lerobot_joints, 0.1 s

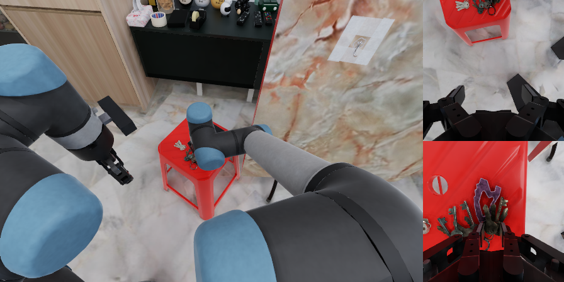R joints -161 -61 102 -131 -90 52, 522 76 31, -1 0 -100, -54 -84 0, 24. L joints -204 -118 115 -90 -90 17, 333 249 315, 4 -2 -100, -65 -76 -1, 85. Camera 145 2 750, 55 5 -83, 10 -100 0
{"right_j1.pos": -160.5, "right_j2.pos": -61.1, "right_j3.pos": 102.1, "right_j4.pos": -130.6, "right_j5.pos": -89.7, "right_j6.pos": 52.3, "right_grip.pos": 29, "left_j1.pos": -203.8, "left_j2.pos": -117.6, "left_j3.pos": 115.3, "left_j4.pos": -89.9, "left_j5.pos": -90.0, "left_j6.pos": 16.6, "left_grip.pos": 100}

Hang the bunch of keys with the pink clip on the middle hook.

{"right_j1.pos": -160.6, "right_j2.pos": -62.8, "right_j3.pos": 101.3, "right_j4.pos": -128.4, "right_j5.pos": -89.6, "right_j6.pos": 52.2, "right_grip.pos": 0, "left_j1.pos": -203.8, "left_j2.pos": -117.6, "left_j3.pos": 115.3, "left_j4.pos": -89.9, "left_j5.pos": -90.0, "left_j6.pos": 16.6, "left_grip.pos": 100}
